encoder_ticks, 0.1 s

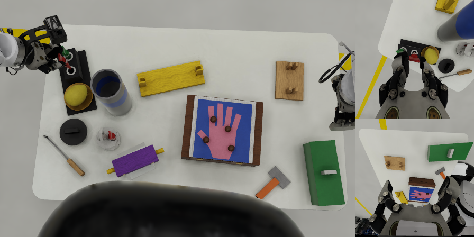R joints 29 -29 -41 -94 145 57 -51, 415 -400 242, 2 -14 -99, -99 -10 0, 123. L joints 23 -37 -13 -58 36 -50 -27, 512 366 157, 26 -41 -88, -85 -53 -1, 27. Camera 170 -9 1092, 20 2 -98, 8 -100 0
2375,1714,1587,977,3694,2695,1465,123,2315,1630,1899,1393,2460,1482,1742,27

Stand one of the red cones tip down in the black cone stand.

2375,1714,1587,977,3694,2695,1465,123,2314,1631,1900,1394,2458,1485,1742,24
